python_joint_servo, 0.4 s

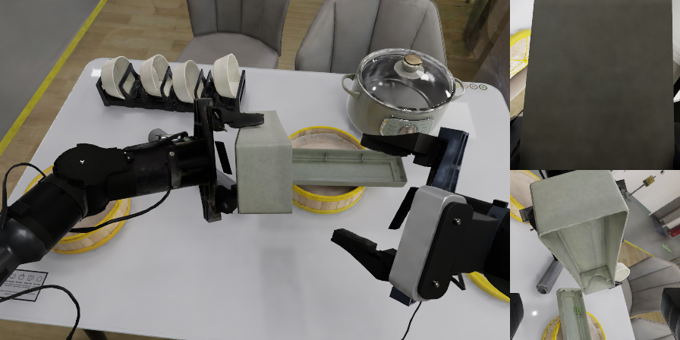R joints 13 56 -73 42 52 -87, 226 -101 411, 56 73 -39, 69 -16 70, 89. L joints -22 86 -71 -77 46 -43, 327 17 336, 44 -86 -26, 63 8 78, 78. Camera 13 -6 734, 59 4 -81, 7 -100 0
right.servo_j([0.225, 0.969, -1.266, 0.725, 0.915, -1.527])
right.gripper.move(0.089)
left.servo_j([-0.386, 1.494, -1.233, -1.340, 0.796, -0.751])
left.gripper.move(0.078)

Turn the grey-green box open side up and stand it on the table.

right.servo_j([0.306, 1.022, -1.377, 0.683, 0.995, -1.568])
left.servo_j([-0.402, 1.466, -1.217, -1.392, 0.792, -0.730])
left.gripper.move(0.038)
